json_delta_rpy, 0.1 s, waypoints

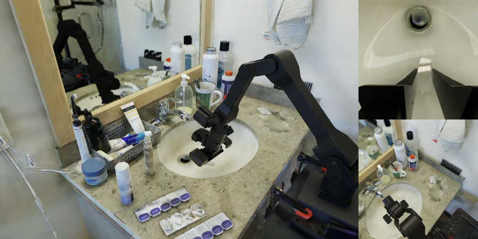R 417 -65 -99, 27 -4 -96, -15 -99 0, 20. Camera 37 577 524, 54 -67 -51, -78 -62 -1

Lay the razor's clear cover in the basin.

{"arm": {"position": {"x": -0.2, "y": -0.4, "z": -0.1}, "rotation": {"roll": 0.2, "pitch": 0.1, "yaw": 0.2}, "grip": 0.15}}
